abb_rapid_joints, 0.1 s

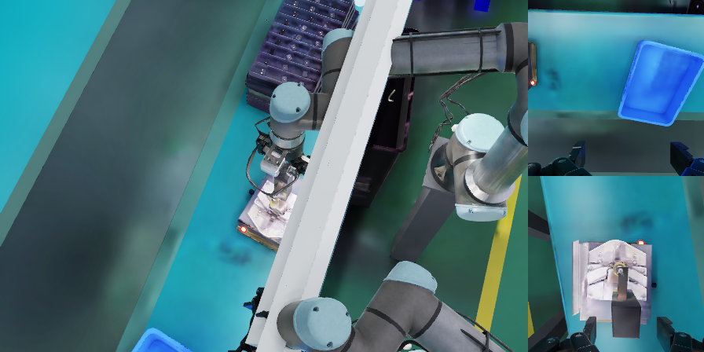R joints 106 -91 103 -102 -90 116, 423 -46 260, 0 0 -100, 99 -17 0, 66. L joints 73 -125 113 -103 -81 -16, 378 369 420, 46 2 -89, -2 100 1, 88. Camera 261 574 1660, 13 -38 -92, -95 -33 0
T_ROB_R: MoveAbsJ [105.8,-90.7,102.6,-101.9,-89.9,115.8], vmax, fine, tool0;
T_ROB_R: g_MoveTo 65.6;
T_ROB_L: MoveAbsJ [72.7,-125.4,112.7,-103.5,-80.9,-16.3], vmax, fine, tool0;
T_ROB_L: g_MoveTo 87.6;

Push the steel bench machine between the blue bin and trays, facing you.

T_ROB_R: MoveAbsJ [105.7,-89.8,105.9,-106.2,-89.9,115.7], vmax, fine, tool0;
T_ROB_R: g_MoveTo 50.5;
